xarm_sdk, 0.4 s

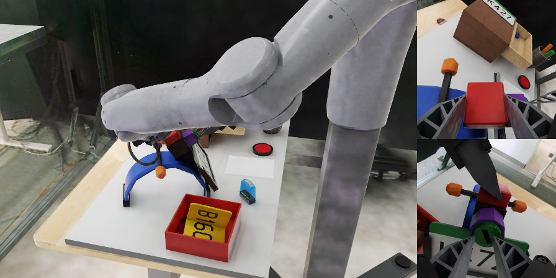R 361 -5 193, 66 22 -72, 50 -84 21, 20. L 434 25 188, -5 -79 -61, -80 -34 50, 42. Camera 131 865 680, 20 -85 -49, -97 -23 0
right.set_servo_cartesian([361.4, -5.3, 193.2, 163.8, -41.5, 42.0])
right.set_gripper_position(212)
left.set_servo_cartesian([434.3, 24.9, 188.0, 140.6, -37.7, -40.1])
left.set_gripper_position(455)

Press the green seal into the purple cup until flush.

right.set_servo_cartesian([369.5, -3.8, 188.7, 163.1, -41.5, 42.5])
right.set_gripper_position(204)
left.set_servo_cartesian([434.3, 24.3, 189.0, 140.6, -37.8, -40.2])
left.set_gripper_position(0)
